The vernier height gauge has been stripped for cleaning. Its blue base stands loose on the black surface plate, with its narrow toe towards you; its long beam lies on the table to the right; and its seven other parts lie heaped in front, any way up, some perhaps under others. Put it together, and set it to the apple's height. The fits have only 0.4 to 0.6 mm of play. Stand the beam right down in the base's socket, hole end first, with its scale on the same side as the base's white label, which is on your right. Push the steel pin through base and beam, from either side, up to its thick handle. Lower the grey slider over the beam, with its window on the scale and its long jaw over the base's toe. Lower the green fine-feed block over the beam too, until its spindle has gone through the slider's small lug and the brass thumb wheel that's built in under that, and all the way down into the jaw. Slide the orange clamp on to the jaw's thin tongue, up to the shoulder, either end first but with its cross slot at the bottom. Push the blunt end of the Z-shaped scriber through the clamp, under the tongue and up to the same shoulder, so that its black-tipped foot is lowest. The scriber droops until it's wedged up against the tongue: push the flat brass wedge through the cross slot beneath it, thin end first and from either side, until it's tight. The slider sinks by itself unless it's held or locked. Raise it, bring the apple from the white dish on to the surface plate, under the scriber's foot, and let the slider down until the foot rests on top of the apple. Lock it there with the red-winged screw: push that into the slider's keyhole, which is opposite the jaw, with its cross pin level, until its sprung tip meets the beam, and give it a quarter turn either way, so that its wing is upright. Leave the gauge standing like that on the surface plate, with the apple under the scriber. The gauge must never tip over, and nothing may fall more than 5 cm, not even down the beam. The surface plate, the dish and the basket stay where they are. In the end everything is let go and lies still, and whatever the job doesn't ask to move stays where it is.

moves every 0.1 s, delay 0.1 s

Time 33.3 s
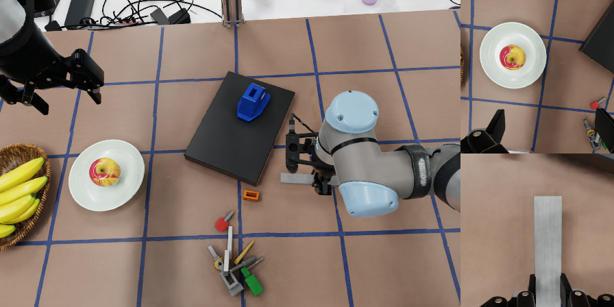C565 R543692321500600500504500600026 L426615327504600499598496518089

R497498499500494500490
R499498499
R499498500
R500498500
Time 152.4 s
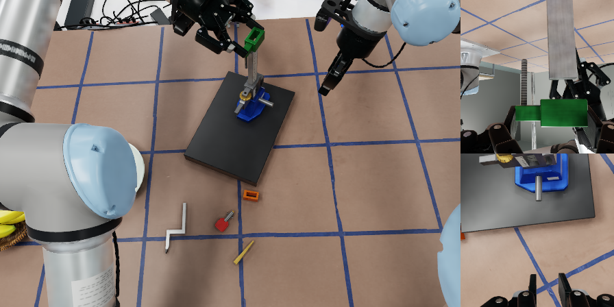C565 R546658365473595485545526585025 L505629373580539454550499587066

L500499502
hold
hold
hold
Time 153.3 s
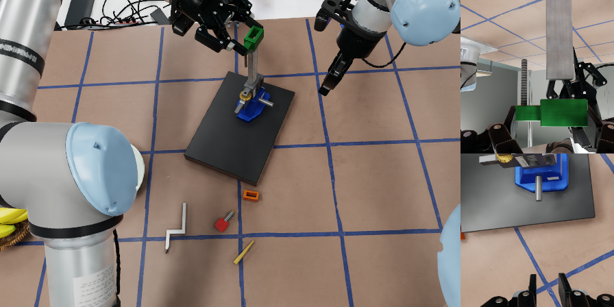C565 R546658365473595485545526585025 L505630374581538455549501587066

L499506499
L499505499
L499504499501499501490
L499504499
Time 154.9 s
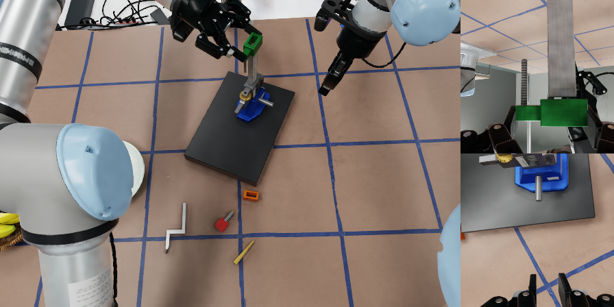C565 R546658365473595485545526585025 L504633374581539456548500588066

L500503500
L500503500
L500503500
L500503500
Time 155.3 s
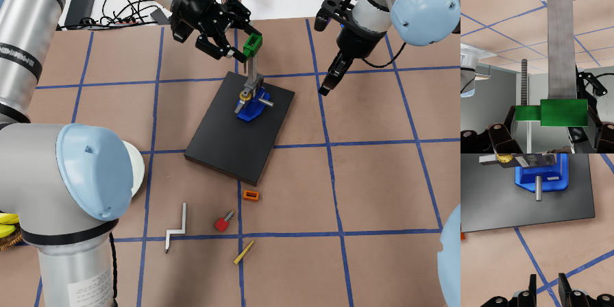C565 R546658365473595485545526585025 L504634374581539456548500588066

L500503500
L500502500
hold
hold
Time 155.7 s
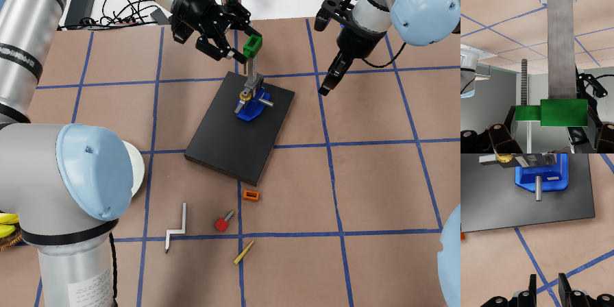C565 R546658365473595485545526585025 L504634374581539456548500588066

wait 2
L500506500
L500512500
L500518500
L500522500
L500523500
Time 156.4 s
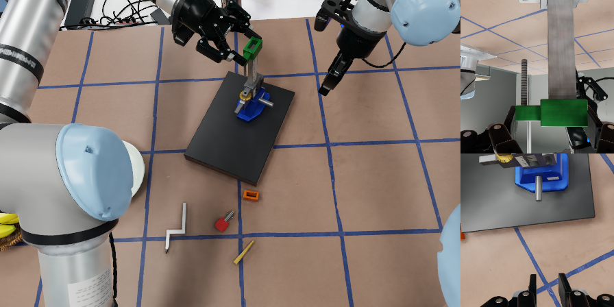C565 R546658365473595485545526585025 L504637374581539456548500588066

L500523500
L500518500
L500517500
L500517500
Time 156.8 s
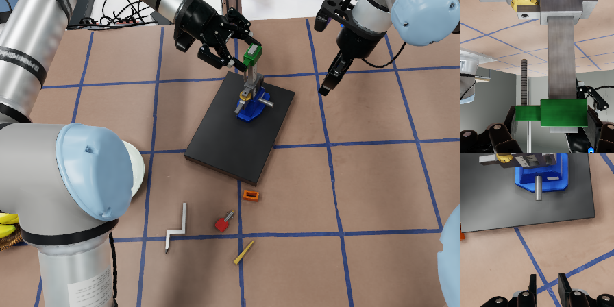C565 R546658365473595485545526585025 L504642374581539456548500588066

L500517501
L500517501
L500517501
L500516500
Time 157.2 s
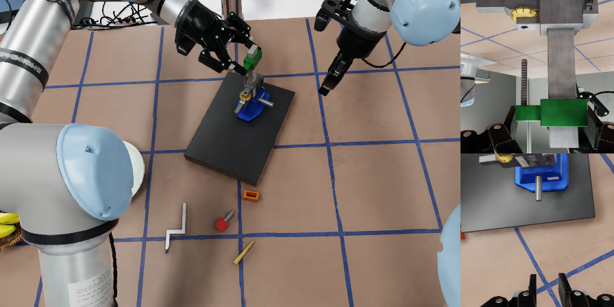C565 R546658365473595485545526585025 L504645374581539456548500588066

L500515500
L500513500
L500512500
L500511500
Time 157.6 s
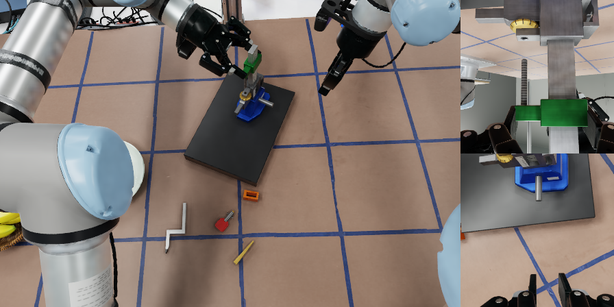C565 R546658365473595485545526585025 L504648374581539456548500588066

L500511500
L500510500
L500509500
L500509500
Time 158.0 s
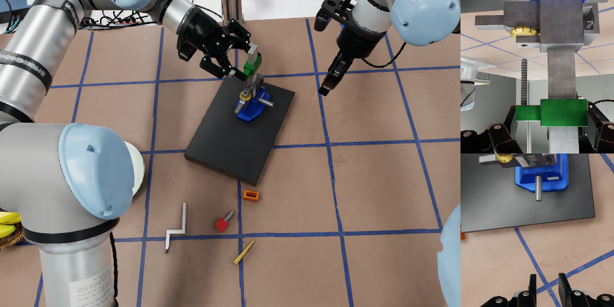C565 R546658365473595485545526585025 L504650374581539456548500588066

L500508500
L500508500
L500507500
L500506500
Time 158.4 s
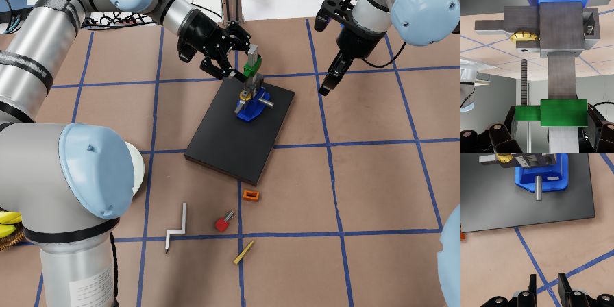C565 R546658365473595485545526585025 L504651374581539456548500588066

L500506500
L500506500
L500506500
L500505500
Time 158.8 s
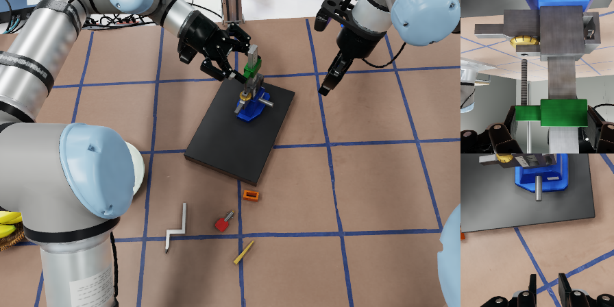C565 R546658365473595485545526585025 L504652374581539456548500588066

L500504501
L500504501
L500503500
L500503500
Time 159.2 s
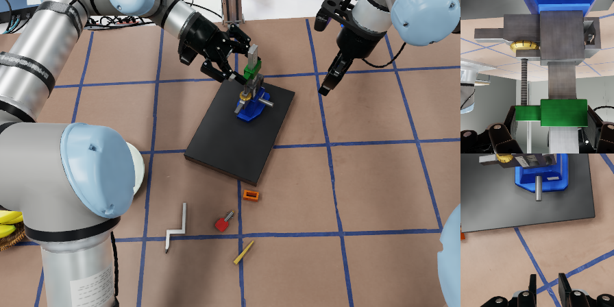C565 R546658365473595485545526585025 L504653374581539456548500588066

L500503500
L500502500
hold
hold
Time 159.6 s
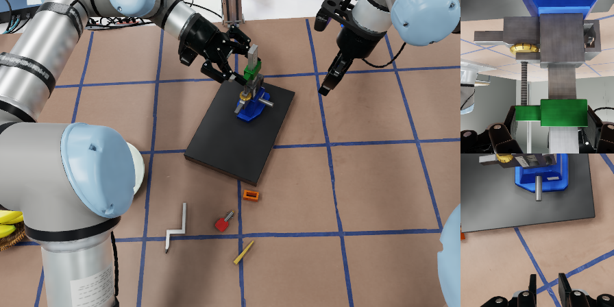C565 R546658365473595485545526585025 L504654374581539456548500588066

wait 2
L500503500
L500505500
L500506500
L500507500
L500507500
L500507500
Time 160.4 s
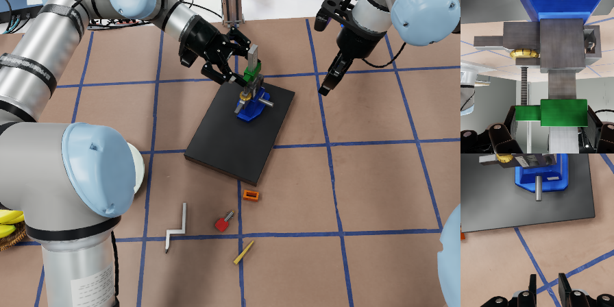C565 R546658365473595485545526585025 L504655374581539456548500588066

L500506500
L500505500
L500504500
L500504500
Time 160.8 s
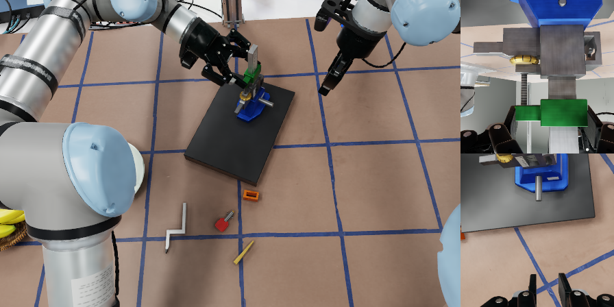C565 R546658365473595485545526585025 L504657374581539456548500588066

L500504500
L500504500
L500504500
L500504500
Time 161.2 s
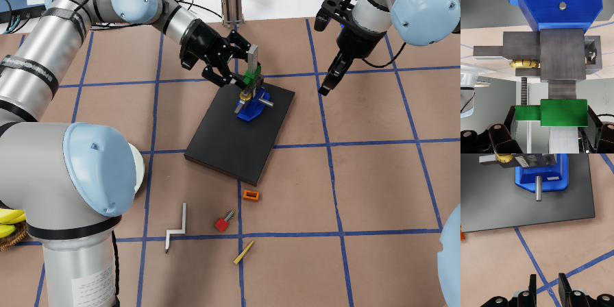C565 R546658365473595485545526585025 L504658374581539456548500588066

L500503500
L500503500
L500503500
L500503500
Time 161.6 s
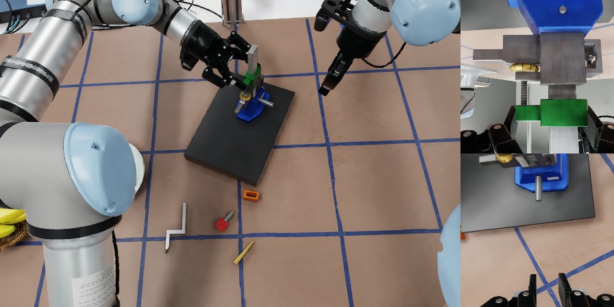C565 R546658365473595485545526585025 L504659374581539456548500588066

L500503500
L500503500
L500503500
L500502500
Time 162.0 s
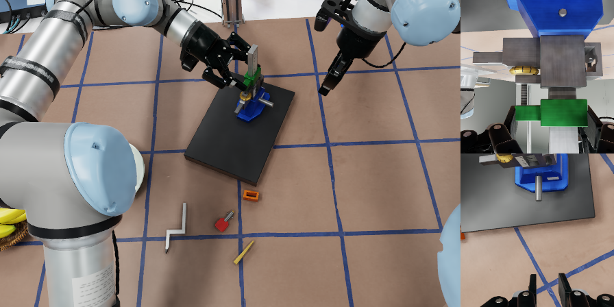C565 R546658365473595485545526585025 L504659374581539456548500588066

hold
hold
hold
hold
L500500500500500500514
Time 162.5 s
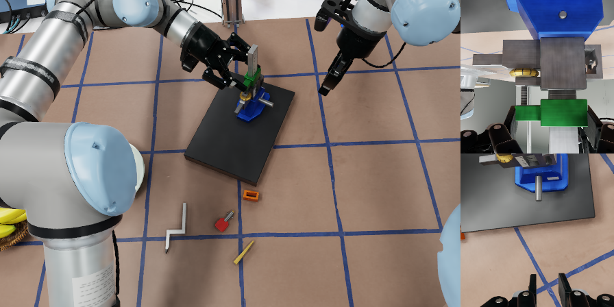C565 R546658365473595485545526585025 L504660374581539456548500588066

L500500500500500500514
L500500500500500500514
L500500500500500500514
L500500500500500500514
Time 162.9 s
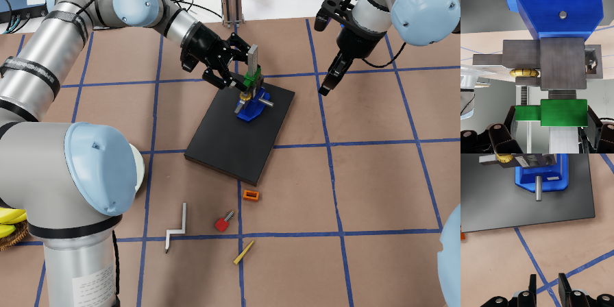C565 R546658365473595485545526585025 L504660374581539456548500588073

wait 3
L491496506
L475488515
L467483519
L470485516
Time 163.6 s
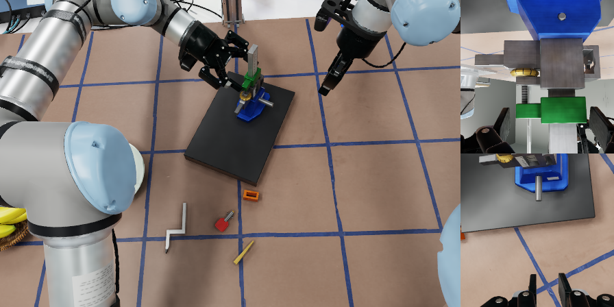C565 R546658365473595485545526585025 L502659375581539456548500588080

L479489511
L488493506
L494496503
L497498502
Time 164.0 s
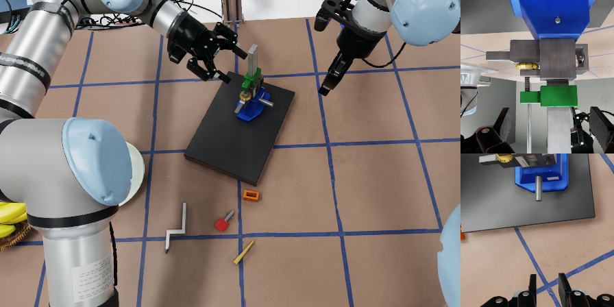C565 R546658365473595485545526585025 L496656378581539456548500588080

L499499501
hold
hold
hold
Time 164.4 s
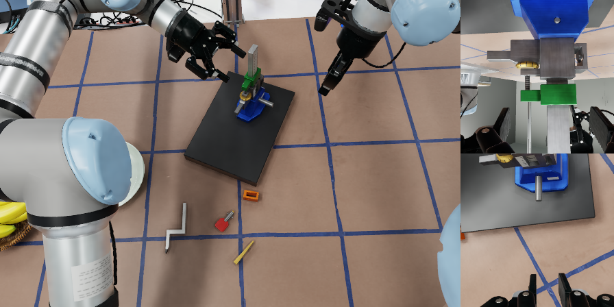C565 R546658365473595485545526585025 L496656378581539456548500588080

L488483495
L465453485
L454437479
L460442481
L471458485
L484475491
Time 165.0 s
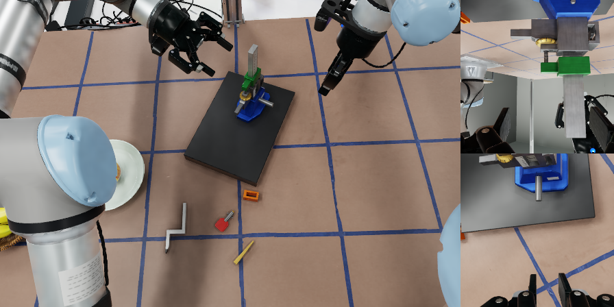C565 R546658365473595485545526585025 L486643374581539456548500588080

L492487495
L497493497
L499496498
L500498499
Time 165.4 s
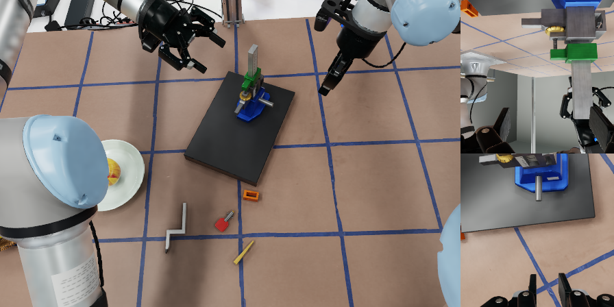C565 R546658365473595485545526585025 L484640373581539456548500588080

hold
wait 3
R498502499
R493508495502499502500
R485517490504498504500
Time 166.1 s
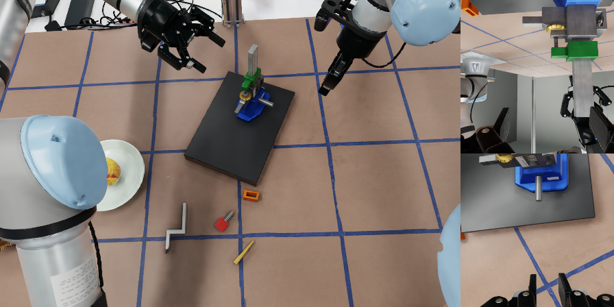C565 R545658365473595485545526585025 L484640373581539456548500588080

R475527483507497507500
R466535474510495509500
R458542464512494511500
R451547452515493513500
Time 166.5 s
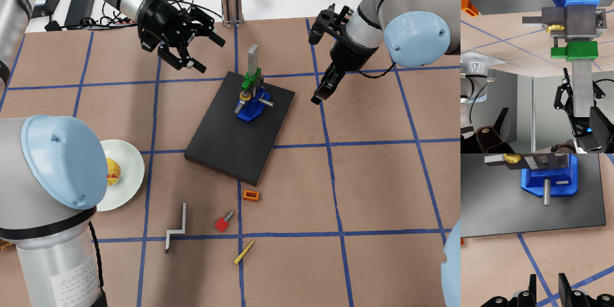C565 R539665361468594490541523588025 L484640373581539456548500588080

R447549440516491514500
R445547429517490515500
R445544420518490515500
R447538413518490515500
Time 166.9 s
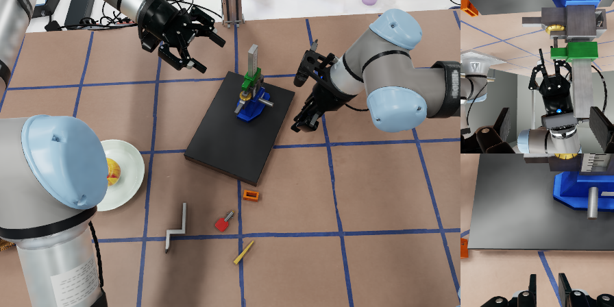C565 R529676349458591498534517593025 L484640373581539456548500588080

R450531410517490515500
R455524411516490514500
R462518417514491512500
R470512428512492510500
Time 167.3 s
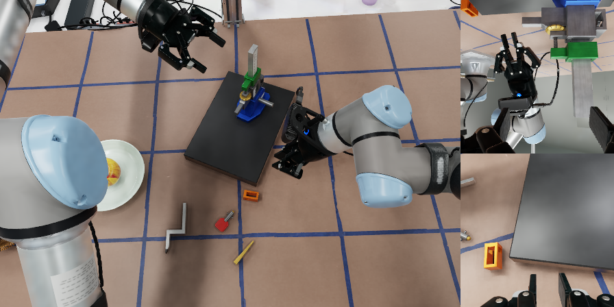C565 R516685325446584508523506597025 L484640373581539456548500588080

R478507446509494507500
R486504464506496505500
R492502479503498503500
R495501489
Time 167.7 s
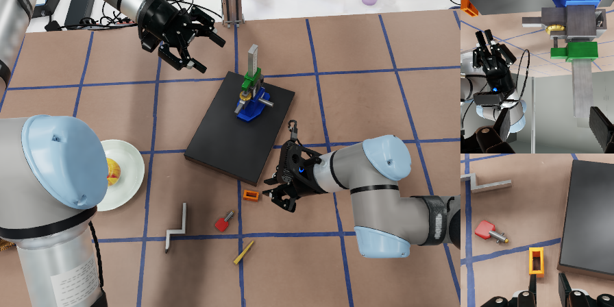C565 R511687313441580511519501598025 L484640373581539456548500588080

R498500494
R498499497
hold
hold
